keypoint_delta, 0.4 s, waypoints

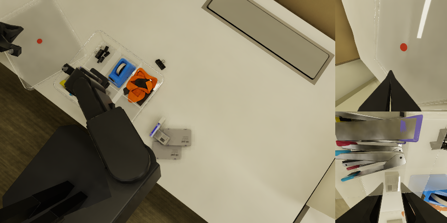R -233 804 173, 5 100 7, 60 -9 79, 38. L -515 779 386, 42 71 56, -43 70 -57, 0. Camera 832, 0 99 12, 100 0 0

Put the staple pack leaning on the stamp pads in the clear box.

R499476498503500504497501497 L500500500500500500500500500
